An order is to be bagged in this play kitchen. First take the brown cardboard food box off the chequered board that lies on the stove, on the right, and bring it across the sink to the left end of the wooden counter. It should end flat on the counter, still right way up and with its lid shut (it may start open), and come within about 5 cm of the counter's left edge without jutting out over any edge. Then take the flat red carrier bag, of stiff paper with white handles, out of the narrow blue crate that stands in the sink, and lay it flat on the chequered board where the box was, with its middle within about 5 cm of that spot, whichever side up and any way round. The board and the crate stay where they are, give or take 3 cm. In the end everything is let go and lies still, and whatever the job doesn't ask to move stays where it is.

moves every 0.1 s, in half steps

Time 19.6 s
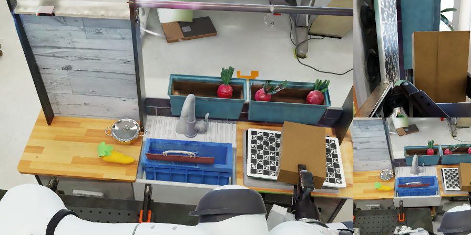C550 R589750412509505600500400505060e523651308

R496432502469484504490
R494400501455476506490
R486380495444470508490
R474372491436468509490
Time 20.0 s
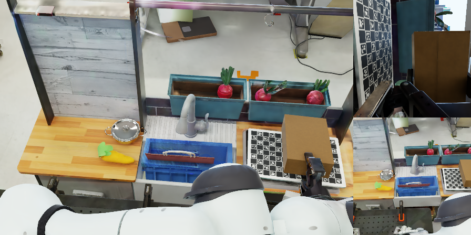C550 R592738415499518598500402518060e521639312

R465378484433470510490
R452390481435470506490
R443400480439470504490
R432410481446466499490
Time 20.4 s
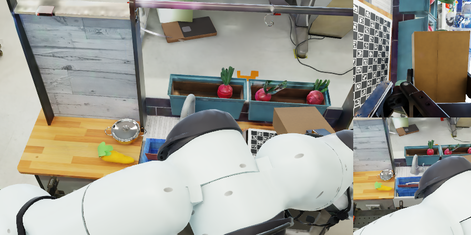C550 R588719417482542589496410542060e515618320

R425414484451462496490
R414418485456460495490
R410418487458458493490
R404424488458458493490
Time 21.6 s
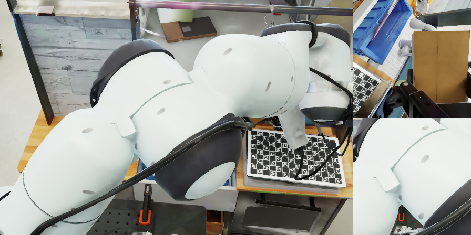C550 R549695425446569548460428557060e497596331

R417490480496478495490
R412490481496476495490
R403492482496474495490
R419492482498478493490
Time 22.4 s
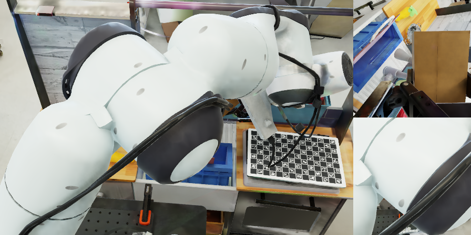C550 R525693427435567536451427547060e490590333

R419494482498478493490
R416494482499476492490
R406492482500474493490
R422492481500478493490
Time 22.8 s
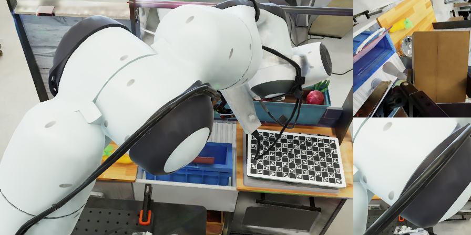C550 R512693429431566529446426541060e487588334

R422492481500478493490
R420494480499476492490
R412494481499474494490
R426496482499478492490
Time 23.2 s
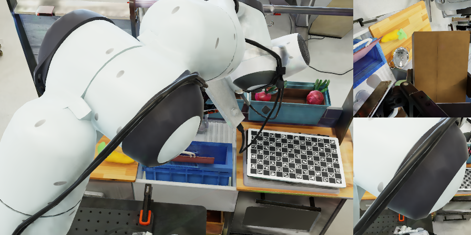C550 R500692430428565522443425534060e484586335

R425498484500476493490
R422500484500476493490
R414500485500474493490
R430500483500478493490
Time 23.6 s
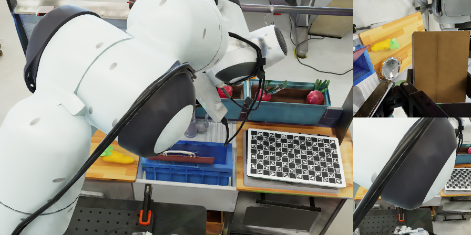C550 R487692431425565515440425527060e481585337

R429504484500480493490
R426506485502482491490
R418510489502482491490
R434510488500486490490
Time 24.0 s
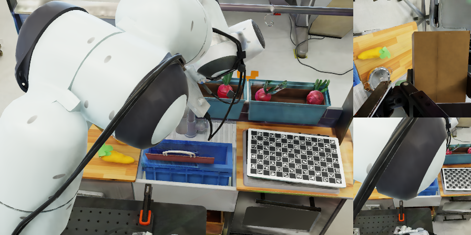C550 R475693432423563508439424522060e478585338

R433516492501488488490
R432520497501492488490
R426524499501492488490
R438520499503496490490
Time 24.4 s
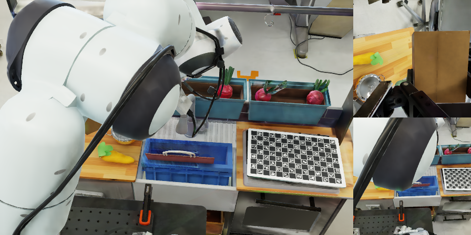C550 R463695433423564503437424518060e476584340

R434522501503496490490
R431522506502498491490
R423524510503500492490
R437520508502500494490
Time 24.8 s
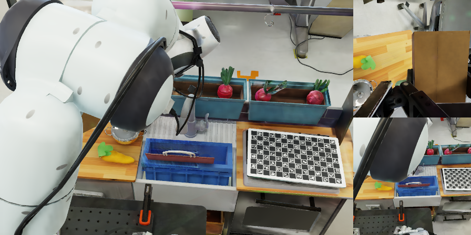C550 R452699435424565500436425515060e473584342

R433522510502500494490
R432524511500500493490
R422528517500502493490
R435526514
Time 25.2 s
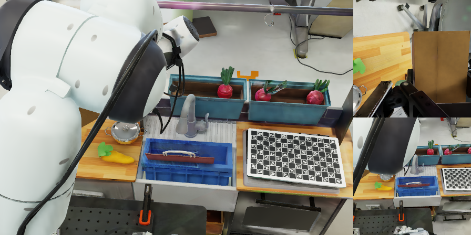C550 R442701436425566498435425513060e471584344

R431528516501502496490
R428528516501502496490
R423530520500500497490
R435526516
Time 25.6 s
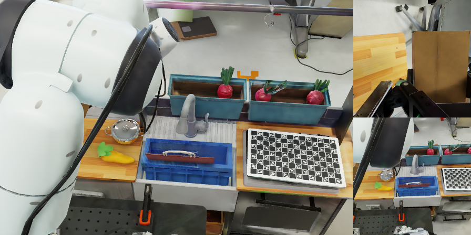C550 R429705438425566496434425511060e469586348

R434530518501502496490
R433534522501502496490
R426538525501500496490
R439530522
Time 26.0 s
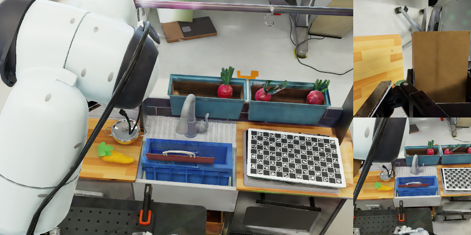C550 R418710439425566494434426509060e468589353

R442542524
R448552529501502498490
R447564530
R458554529
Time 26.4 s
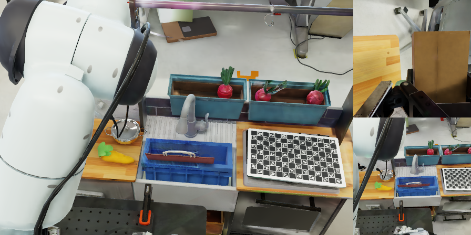C550 R409717441425566493433426508060e467594358

R464566528501502498490
R472574527
R475586526
R485574524504500495490
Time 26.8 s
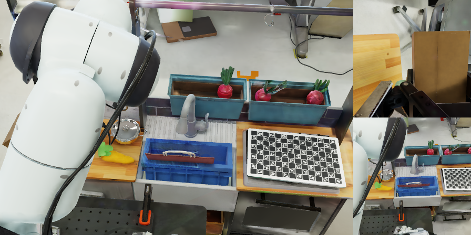C550 R403727442424565493435425510060e468601364

R492574521505498494490
R497570520505498494490
R503564520506498495490
R505550516506498495490
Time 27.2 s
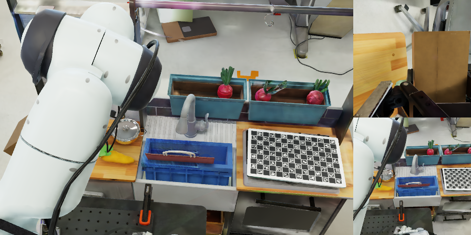C550 R400737443424565492435425511060e468608369

R506544515506496495490
R510538513508496493490
R510534513508496493490
R509530512508496493490
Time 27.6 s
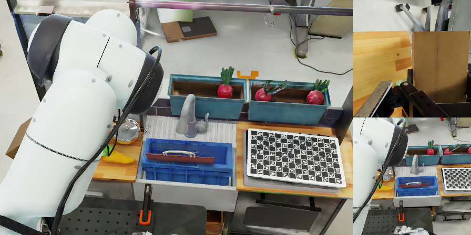C550 R400742444424565492435425511060e469612371

R510528510506496492490
R510520510505498494490
R510520510505498494490
R510520510506498495490
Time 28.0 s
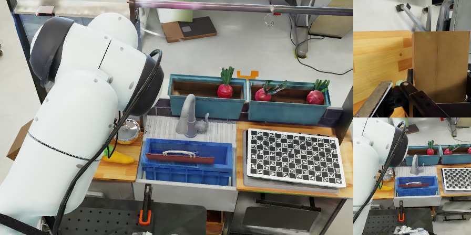C550 R400744444424565492435425511060e469614372

R511524508508498493490
R510520507508496493490
R510516507506496492490
R508510509506496492490
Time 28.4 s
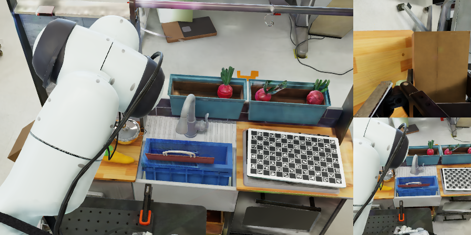C550 R400747444424565492435425511060e469616373

R508506509506496492490
R510504507505498494490
R510504507505498494490
R509504504504498495490
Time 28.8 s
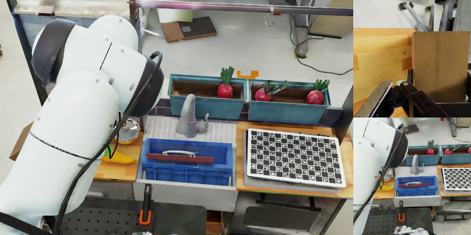C550 R401747445425566493434426509060e469616373

R508502503
R506502502
R506502502
R504502501
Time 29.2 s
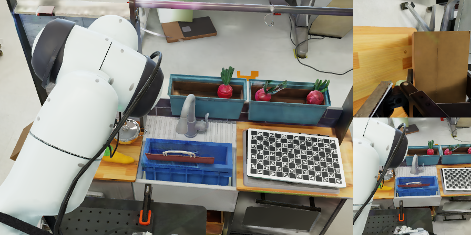C550 R401747445426567493433426508060e469616373

R504502501
R504502501
R504502501
R504502501
R504502501
R503502500
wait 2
R503502500501500498524
R504502498501500498524
R502502497501500498524
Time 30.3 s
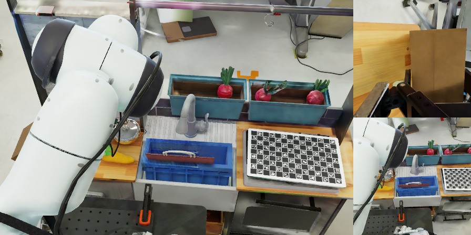C550 R403748446427568494432427507070e469616373

R494498491499500502518
R487494488498498503510
R487492490
R488492493
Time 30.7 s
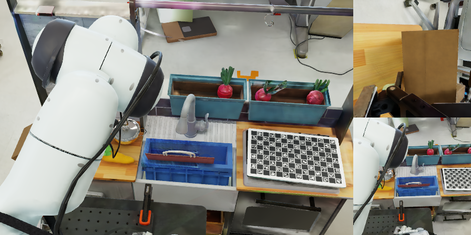C550 R403748446427568494431428508084e469616373

R489490494
R491490496
R494492498
R498494499
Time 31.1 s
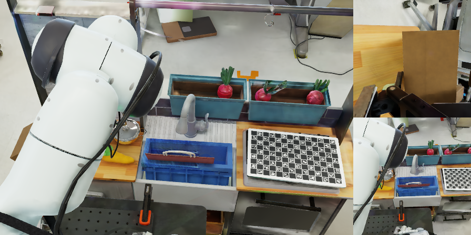C550 R401748445427568493432427507084e469616373

R500494500
R502496501
R513514500498500496500
R526534499497500490500
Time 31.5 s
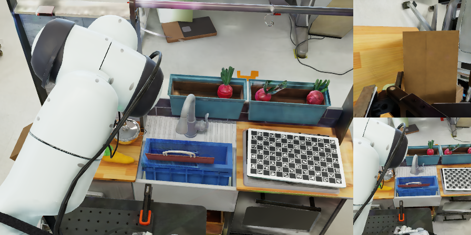C550 R401748445427568493432427507084e469616373

R534554498496500485500
R538572499497498480500
R534578501497498478500
R530582507498500476500
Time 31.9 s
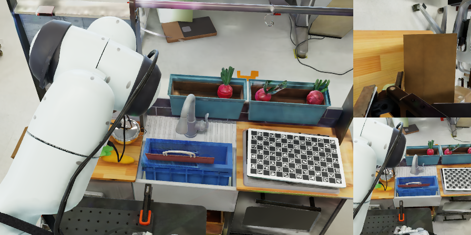C550 R407754442431572491427432508084e467616374

R526580512498500479500
R525578516500500480500
R525570516501500486500
R527564518503502490500
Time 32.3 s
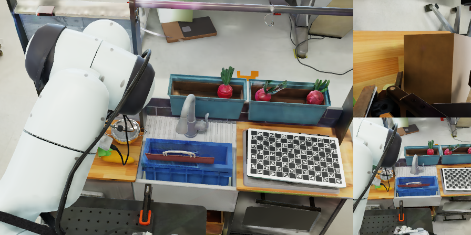C550 R410762442437577490423437509084e465619376

R520550517503502492500
R522542517502502494500
R524534515
R524530515
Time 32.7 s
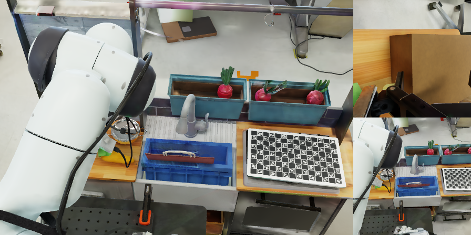C550 R413764442438578491422438510084e465621377

R523526512
R523522510
R524518508
R525516506
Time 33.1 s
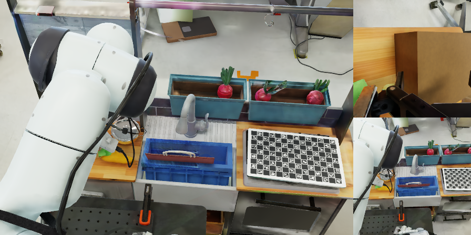C550 R415765443438578491421439510084e465621377

R522514507
R518514506
R514514505
R510514503
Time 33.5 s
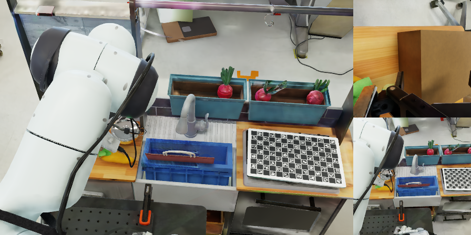C550 R416765443438578492421439511084e466621376

R509514504
R508514503
R505514504
R500512503
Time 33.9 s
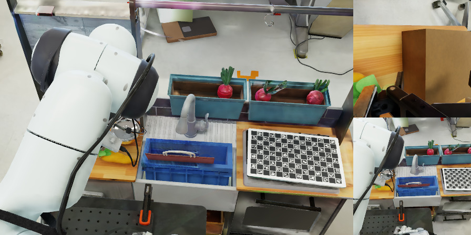C550 R417766443439579491421440509084e466621377

R499510502
R499506502
hold
hold
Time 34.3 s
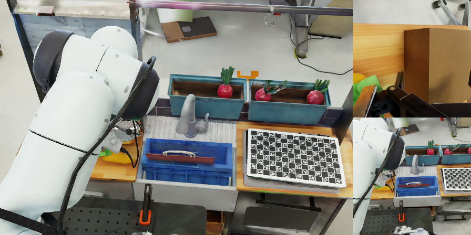C550 R417767443439579491421440509084e466623377

hold
R500496500
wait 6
R514454498
R529410494
R546380489501508496500
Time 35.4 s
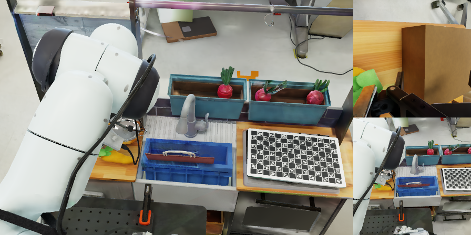C550 R419762445439578491421439508084e467619375

R556366479500516490500
R560370463499530482462
R558380453497542478462
R557390448498550473465
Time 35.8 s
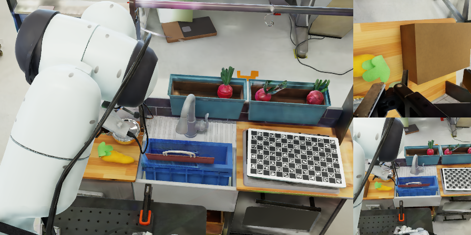C550 R429745444443582499419444516068e466604367

R558398446499554472474
R564402445498554469483
R568404446498554469492
R577410448501556468500
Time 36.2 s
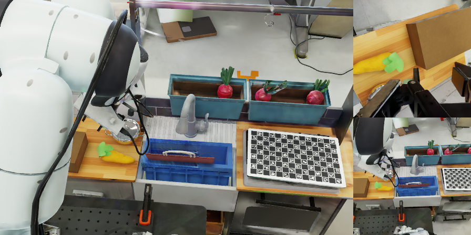C550 R437732440456589511418455535046e460589356

R582416451501556468500
R586430452499554474500
R586440452499552482500
R574452461500546487500
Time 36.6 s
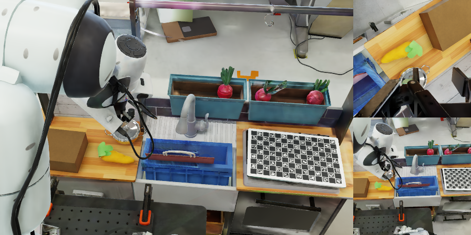C550 R450723436469593519423464553046e455580345

R579464464499544492500
R582472467498544493500
R586478469498544496500
R590482470498544496500
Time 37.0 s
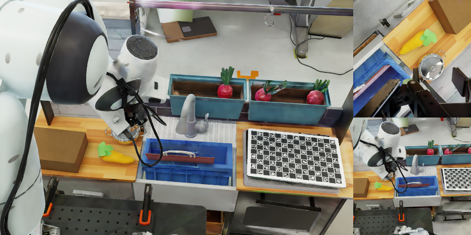C550 R462719432475594522433467567046e454577340

R593484470498546496500
R594484471499546494500
R596484469499544494500
R596484469499544494500
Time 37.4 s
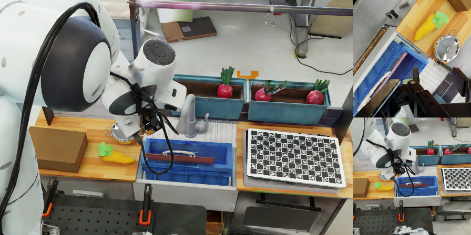C550 R476718428481595525447469579046e456576338

R596486469498542496500
R596490469498544496500
R597492470496544495500
R593496472498542493500
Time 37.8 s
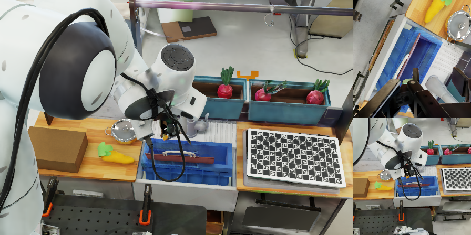C550 R490718424487596526463471588046e458576336

R591506476500540497500
R590518480502540501500
R588528483503538502500
R586548492507538508500
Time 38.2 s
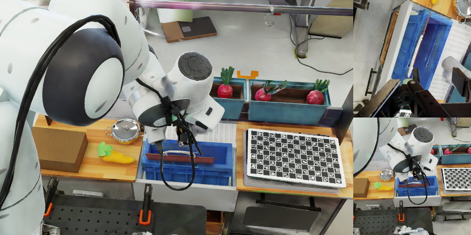C550 R503719420490596528478471593046e461576336

R583562500510536510500
R579570504510530510500
R564562508510522507500
R554558511508520506500
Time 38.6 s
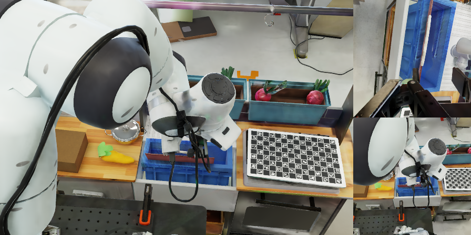C550 R512727417489594532492467594046e469581340

R545550514509518504500
R539544514509516504500
R536538512508514503500
R533532510506512502500
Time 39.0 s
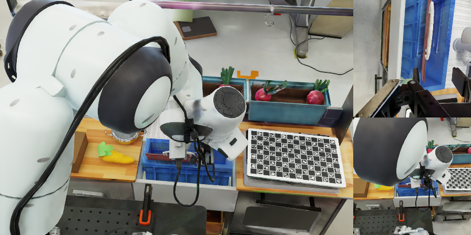C550 R517732418487593535499465593046e474585343

R531528508504512501500
R526524509506510499500
R524524508506510499500
R522522507506510499500
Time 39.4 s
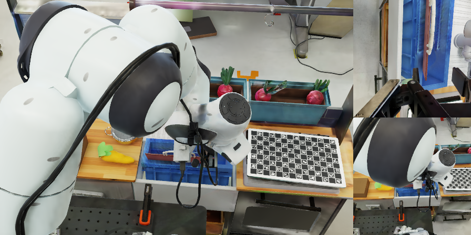C550 R519735418487592537502463593046e477587344

R524524505504510501500
R521520506503510500500
R516516505503508500500
R512510507504506498500
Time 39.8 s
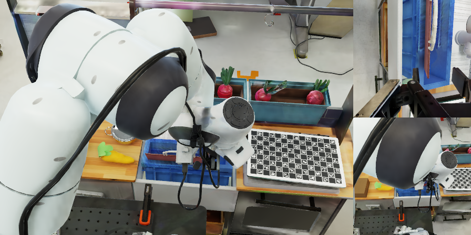C550 R521737418487592537504463593046e479588344

R510508507504506498500
R509506504502506497500
R509508504502506497500
R509508502
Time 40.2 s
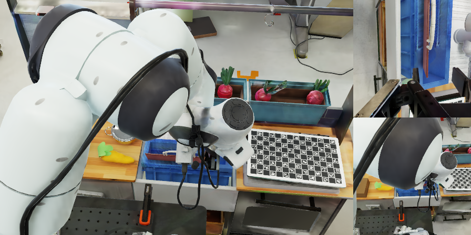C550 R521737418488591539505462592046e480589344

R506506502
R504504501
hold
hold
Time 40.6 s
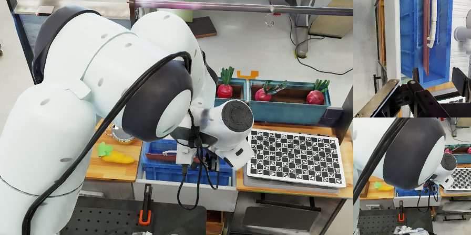C550 R522738419489591539506461592046e481590345

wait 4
R500526510
R500552520
R502564524
R502574527
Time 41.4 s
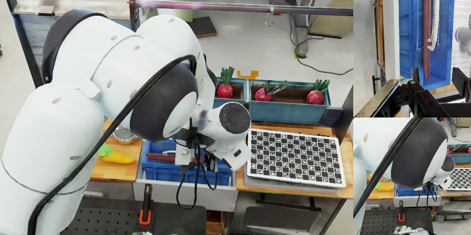C550 R521742420489591539506461592046e483593347

R505570526
R506558525
R505546524
R504536521
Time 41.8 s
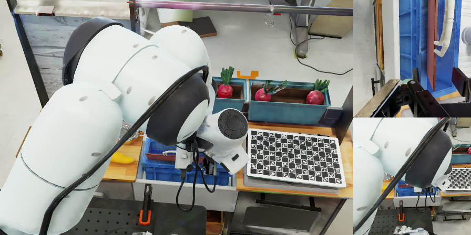C550 R521751423489591539506462592046e487600351

R502530517
R502526514
R502520511
R503520510
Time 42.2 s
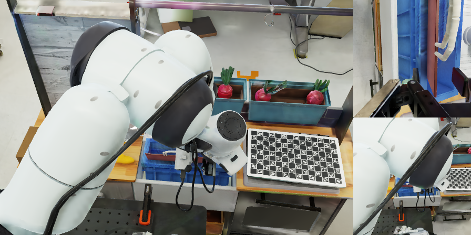C550 R521754425489591539506461592046e488603352

R501520508
R501520508
R501518508
R501512506
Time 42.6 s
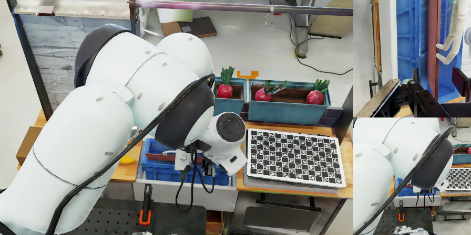C550 R521756426489591539506461592046e489605353

R502508504
R502506501500500500460
R502504501500500500460
R502504501500500500460
